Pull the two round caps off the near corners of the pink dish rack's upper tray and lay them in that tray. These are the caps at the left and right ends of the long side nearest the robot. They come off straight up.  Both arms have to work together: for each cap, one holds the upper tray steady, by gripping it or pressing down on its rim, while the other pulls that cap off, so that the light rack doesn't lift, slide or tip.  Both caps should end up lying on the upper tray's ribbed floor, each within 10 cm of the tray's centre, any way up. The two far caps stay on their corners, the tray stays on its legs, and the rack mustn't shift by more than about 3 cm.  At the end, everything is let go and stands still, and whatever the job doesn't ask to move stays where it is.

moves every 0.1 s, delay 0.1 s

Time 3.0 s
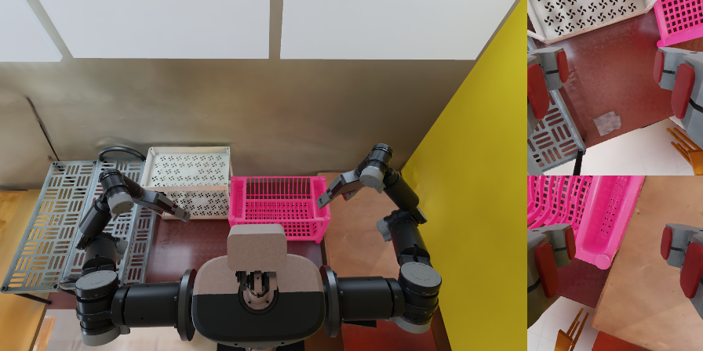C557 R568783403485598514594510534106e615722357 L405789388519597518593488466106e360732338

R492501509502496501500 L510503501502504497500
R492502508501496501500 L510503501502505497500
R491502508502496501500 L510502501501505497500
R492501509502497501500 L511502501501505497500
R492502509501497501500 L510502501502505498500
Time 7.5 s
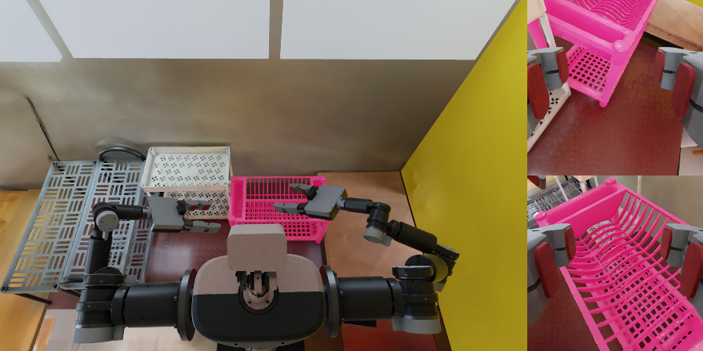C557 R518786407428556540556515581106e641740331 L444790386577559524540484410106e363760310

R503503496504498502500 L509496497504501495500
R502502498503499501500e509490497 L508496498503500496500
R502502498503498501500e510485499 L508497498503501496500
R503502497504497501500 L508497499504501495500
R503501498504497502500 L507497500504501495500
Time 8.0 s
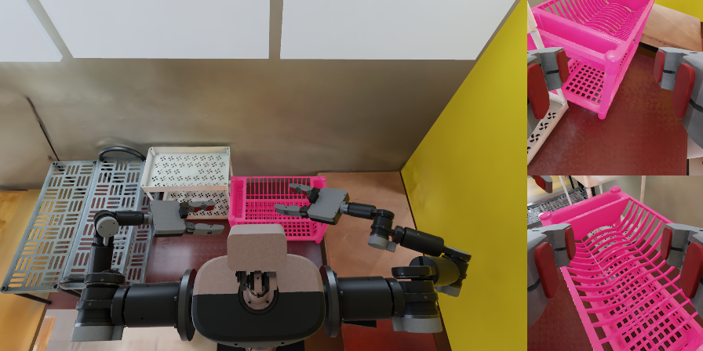C557 R519786405423549541552510585106e647735327 L449789384582550526537489408106e366763304

R503502498504497502500 L506497499504501496500
R503502498503498501500 L506497499503500496500e510506493
R502502498503498501500e505489500 L506498499503500496500e510506494
R502501498503498501500e505489501 L506497501503501496500
R503501499503499500500 L505497501502501497500
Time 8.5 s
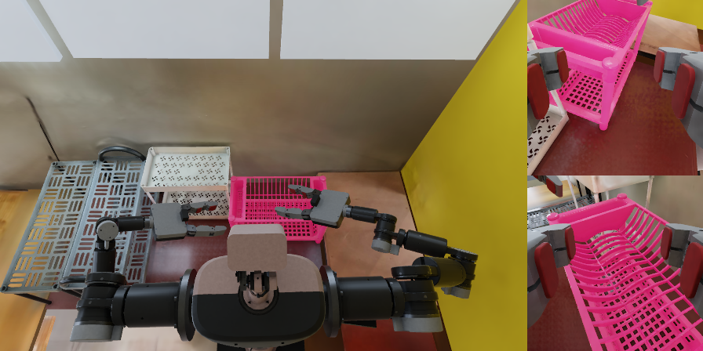C557 R519786404419543540548508588106e649732325 L451789384585544528535492407106e370766300

R502502499502499500500 L504498501502501497500
R501502497502498501500e503493501 L503498501503501497500
R502500499503498501500 L503498502503501498500
R503503498503498500500 L503499502502501498500
R502501498502498500500 L503499502502501497500
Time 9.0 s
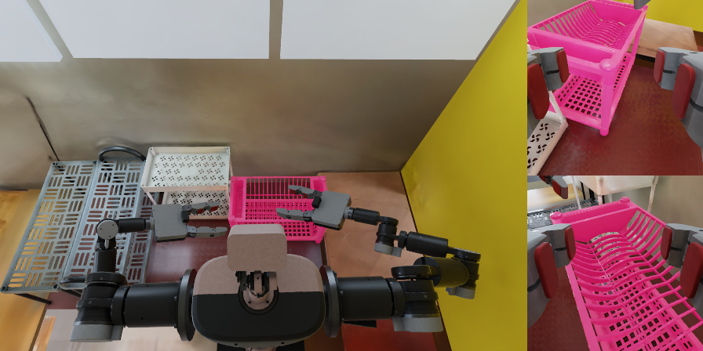C557 R519786403417539539544505590106e650731325 L453790384588540527532495405106e371767300

R502501498502498500500 L503498502502501497500
R502501499503498500500 L503498503502501498500
R502501499502498501500 L503499503503501498500
R502501499502499501500 L503498502503501497500
R502501499503499500500e499508494 L502498502502501497500
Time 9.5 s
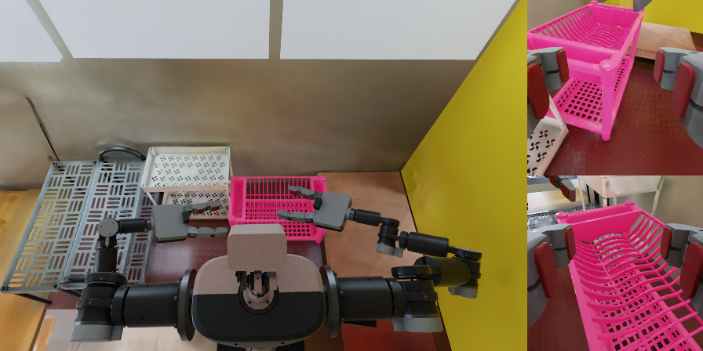C557 R519786401414535537541503591106e651730325 L453791384590536526529498404106e371767300

R501502496502498501500 L502499503502501498500
R501502498502498500500 L503499503502501498500
L502497502
Re499504497 L501497502
Re499504497 L501497502
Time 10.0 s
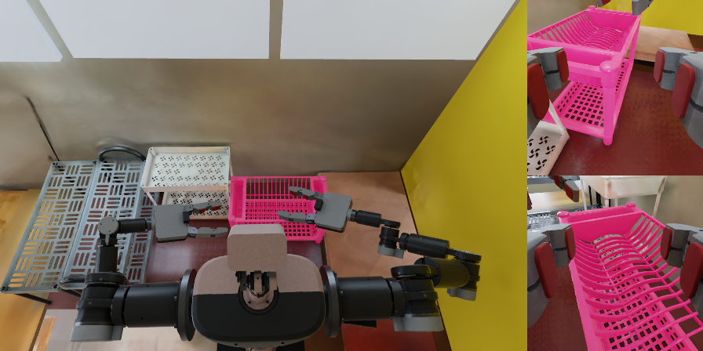C557 R520787401413534537539501592106e651731324 L454792385591533525527499404106e371766301

L502497501
L502497501
L501498501
hold
hold
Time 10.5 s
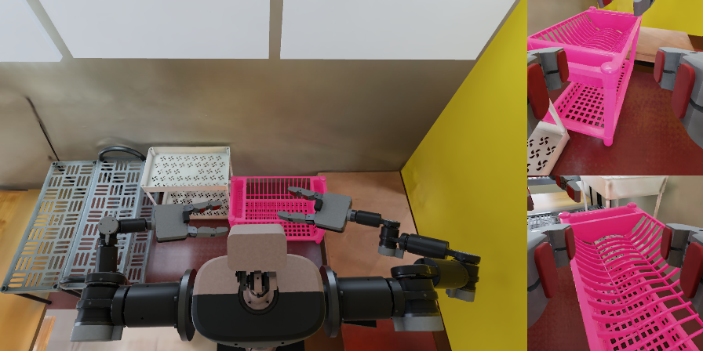C557 R520786401413533536539501592106e651732323 L454791385591533526527499404106e371766301

hold
hold
hold
R498504501 L503501501
R496508501 L506501502
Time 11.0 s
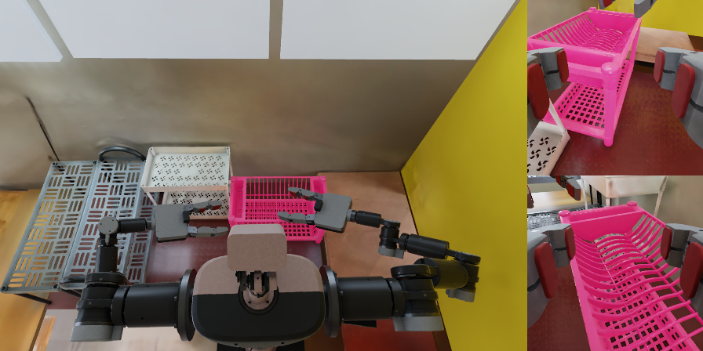C557 R520787401413534536539501592106e651732323 L454791385591532526527499404106e372766301

R497505500 L504500501
R498504500 L503501502
R498507501 L505501502
R498507501e495512495 L506500501
R498506501e496512494 L505501502
